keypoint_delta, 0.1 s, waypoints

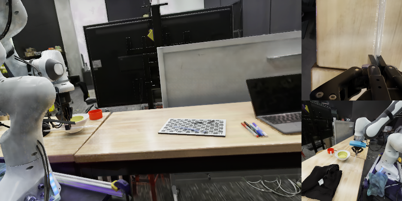R -422 292 875, 1 100 -3, 0 3 100, 6. Camera 375, -3 23 97, 99 11 0

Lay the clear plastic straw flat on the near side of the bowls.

R425521480498501513498500501
